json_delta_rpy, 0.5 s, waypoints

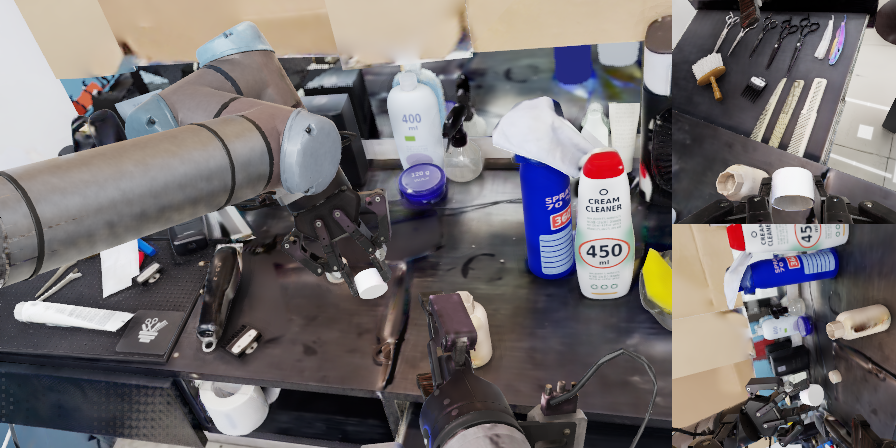R 479 151 228, 67 70 -24, -35 1 -94, 88. L 570 295 160, -14 -47 -87, -62 73 -29, 35. Camera 87 -176 844, 53 54 -66, 54 -81 -23

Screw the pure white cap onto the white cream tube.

{"right": {"position": {"x": 13.5, "y": 33.6, "z": -13.9}, "rotation": {"roll": 0.0, "pitch": -8.2, "yaw": 2.6}}, "left": {"position": {"x": -4.6, "y": -8.0, "z": 15.1}, "rotation": {"roll": -1.4, "pitch": 11.0, "yaw": 3.0}, "grip": 0.00}}
